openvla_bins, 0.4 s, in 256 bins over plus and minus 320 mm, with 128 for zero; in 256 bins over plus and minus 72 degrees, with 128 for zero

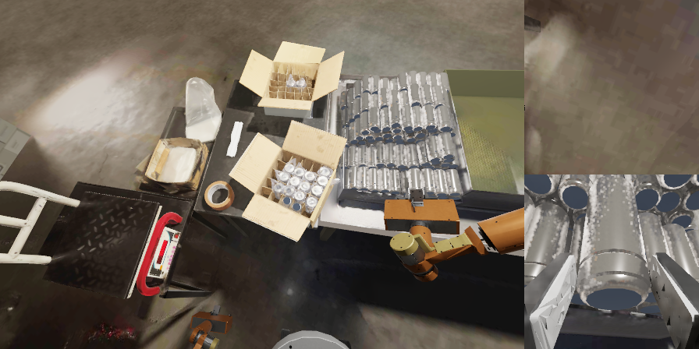R 463 52 680, 44 -53 73, 83 -7 -55, 32. L -197 664 1063, 15 32 93, 98 4 -17, 84. Camera 801, -12 -42 -90

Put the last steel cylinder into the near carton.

97 117 106 120 118 155 0 128 128 128 128 128 128 254
